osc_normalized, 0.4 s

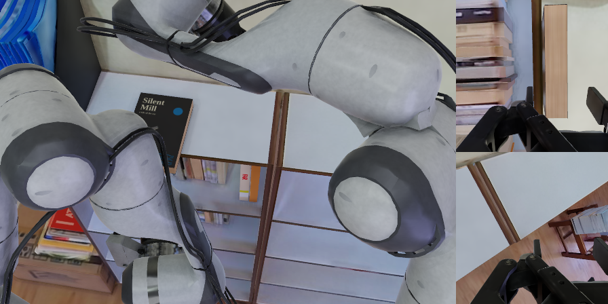R 515 -38 565, 8 -61 -79, -41 -74 53, 60. L 387 165 304, 97 25 -1, 1 -3 100, 60. Camera -102 -70 1210, 54 8 -84, 15 -99 0

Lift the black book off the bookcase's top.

[0.006, -0.001, -0.002, -0.005, 0.000, 0.001, -0.34, 0.000, -0.001, 0.004, -0.008, 0.011, 0.000, -0.34]
